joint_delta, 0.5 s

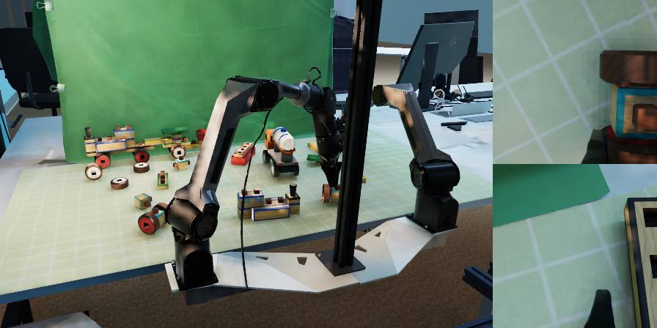R joints -11 139 -112 -6 20 10, 624 -430 37, 69 -20 -70, -27 -96 1, 59. L joints -63 120 -99 -11 66 58, 170 -127 75, -11 -21 -97, -89 46 0, 52. Camera -689 424 499, 88 -31 -36, -33 -94 0

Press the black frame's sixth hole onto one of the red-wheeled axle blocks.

R494540442514526490499 L500500500500500500501
